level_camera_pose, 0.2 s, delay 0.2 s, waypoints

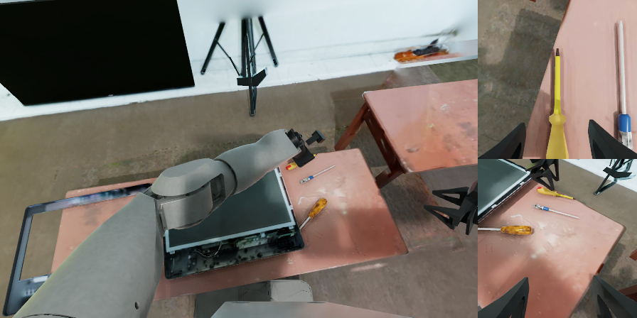R 548 645 212, -58 59 56, 69 0 72, 55. L 259 838 464, 45 87 22, 45 0 -89, 54. Base. Camera 898, 0 88 47, 100 0 0
R637661303442559556569500572055 L565710366545587522545500411054 B500500500

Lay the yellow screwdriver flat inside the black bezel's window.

R637661303441558556569500572055 L565712367545587523546500411054 B500500501
